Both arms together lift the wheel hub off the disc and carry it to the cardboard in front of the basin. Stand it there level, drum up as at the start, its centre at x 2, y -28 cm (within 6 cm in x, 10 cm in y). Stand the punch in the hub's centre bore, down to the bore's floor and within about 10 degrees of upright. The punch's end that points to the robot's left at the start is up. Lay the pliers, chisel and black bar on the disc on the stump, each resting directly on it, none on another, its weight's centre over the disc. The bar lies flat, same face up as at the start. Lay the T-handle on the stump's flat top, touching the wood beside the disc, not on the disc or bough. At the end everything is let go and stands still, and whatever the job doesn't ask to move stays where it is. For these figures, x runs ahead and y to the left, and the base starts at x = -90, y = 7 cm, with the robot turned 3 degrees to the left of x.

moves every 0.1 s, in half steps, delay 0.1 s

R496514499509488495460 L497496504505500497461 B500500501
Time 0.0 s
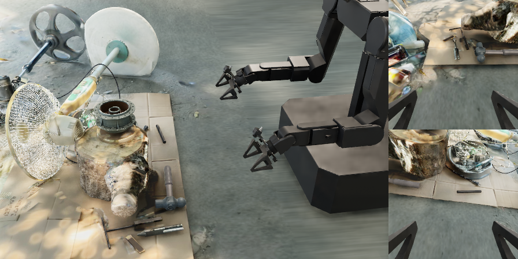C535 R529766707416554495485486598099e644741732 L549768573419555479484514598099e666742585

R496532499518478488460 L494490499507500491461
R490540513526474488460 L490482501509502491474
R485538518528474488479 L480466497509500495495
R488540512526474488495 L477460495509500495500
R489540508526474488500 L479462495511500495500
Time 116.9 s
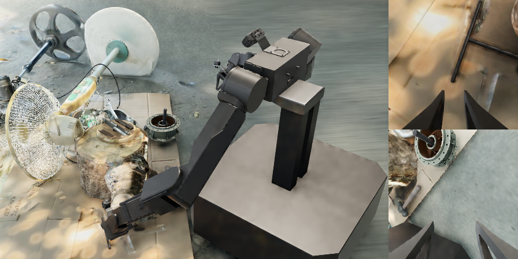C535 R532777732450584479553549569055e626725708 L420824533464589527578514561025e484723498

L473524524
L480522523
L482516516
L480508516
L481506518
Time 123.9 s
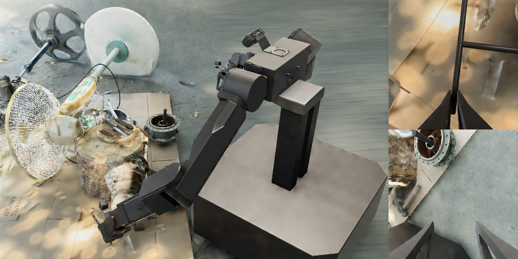C535 R533777732450584479553549569055e627725707 L420815524463589528578513561008e485713491

hold
hold
L496460518498502501493
L496420537498504501493
L496390557500512503493
L480376552498512507493
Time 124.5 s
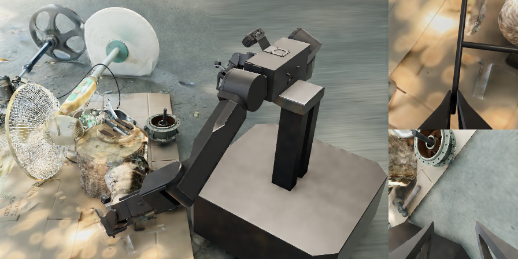C535 R533777732450584479553549569055e627725707 L422808529465589528578512561008e485710490

L483388562498512504493
L491404573498510501493
L488418588501510502493
L475418607504510505493
L462430604505506509493
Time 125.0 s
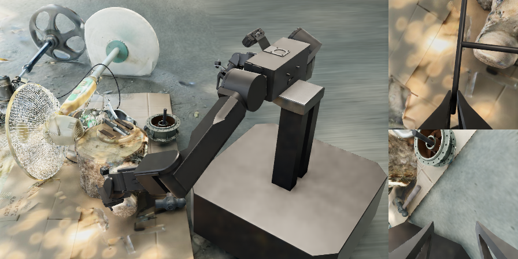C535 R533777732450584479553549569055e627725707 L421787543468591526582513555008e482699487

L467452594505506506493
L484476586503506500493
L479480583
L475480581501504504493e482552542
L476484583e482552548
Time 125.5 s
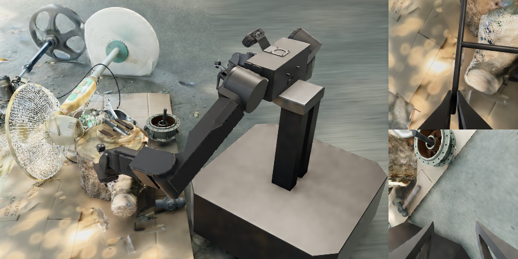C535 R533777732450584479553549569055e627725707 L415779563466590528584515552008e478707494

L475490581
L468488576501502504493
L465492568
L469496568
L472496571498500501493
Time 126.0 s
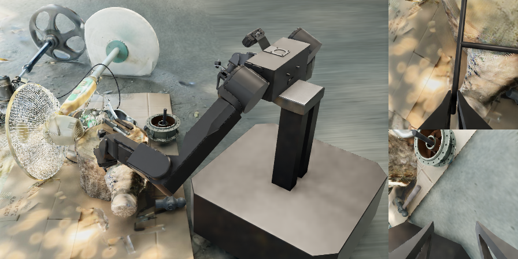C535 R533777732450584479553549569055e627725707 L412777582466589530585515550007e474718506

L470494572
L467502572
L468510566497500502493
L472514558
L476508534
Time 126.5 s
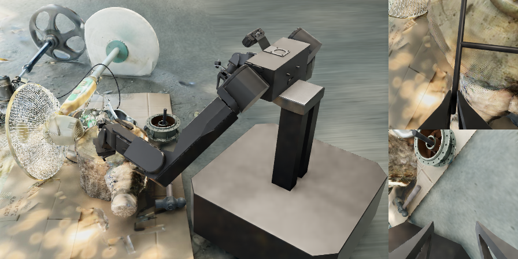C535 R533777732450584479553549569055e627725707 L408779600466589531586516549007e469724521

L477514516
L478522507
L479526506
L483520514
L482512509
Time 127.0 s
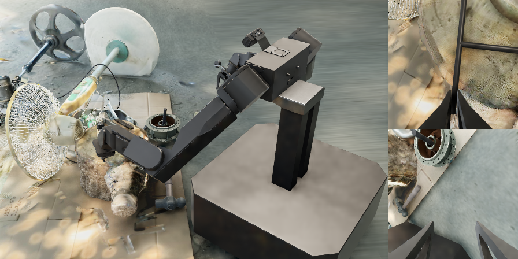C535 R533777732450584479553549569055e627725707 L406785605467589530586516549007e467726528

L479506506
L481506505
L484510505
L485514504
L487512500
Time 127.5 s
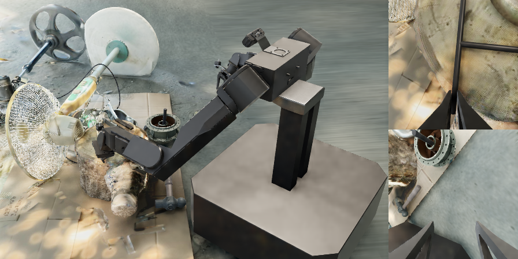C535 R533777732450584479553549569055e627725707 L404787607466589531586516549007e467727531

L489508496
L491506495
L491506495
L491506495
L493506495
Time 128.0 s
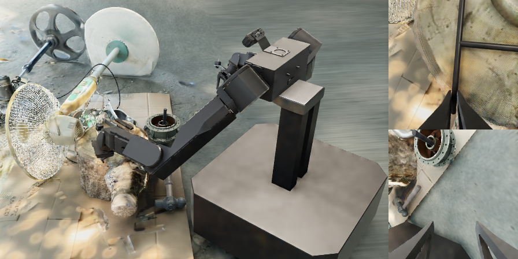C535 R533777732450584479553549569055e627725707 L404788608466589531586516549007e466727532

L498506494
L498506494
L501506494
L501506494
L501506494
L500504497
L499502496499500498514
L500502497499500498513
L500502497500500500511
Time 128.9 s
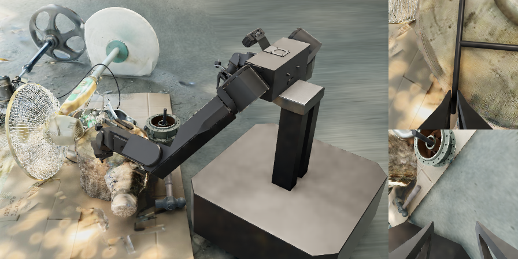C535 R533777732450584479553549569055e627725707 L403788607465589529585517549013e466727532

L501498504
L502498503
L502498503
L508454497
L514412492
L521380488507504502500
L518372468508502507500
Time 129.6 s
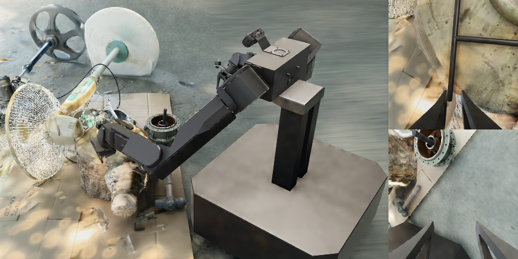C535 R533777732450584479553549569055e627725707 L406782606468591527586515549018e466725529

L529386456505504506500
L545398457504506505500
L545396457504504505500
L542392454504504505500
L526426475504506505500
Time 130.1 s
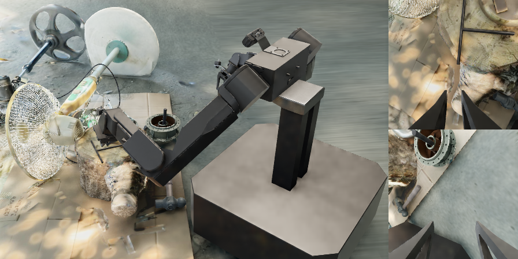C535 R533777732450584479553549569055e627725707 L412758593467591527585515550018e468717513

L513462497504506505500
L509488508
L513492513
L513492513
L513492513
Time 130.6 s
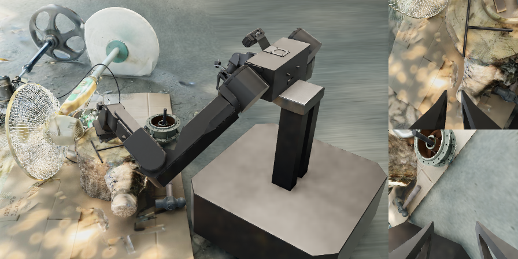C535 R533777732450584479553549569055e627725707 L413752589465590527585518550018e470712508

L509494508
L505496503
hold
hold
hold
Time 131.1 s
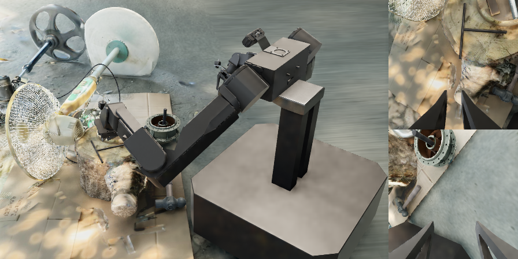C535 R533777732450584479553549569055e627725707 L414751590466589529585517549018e470713508

hold
hold
hold
hold
hold
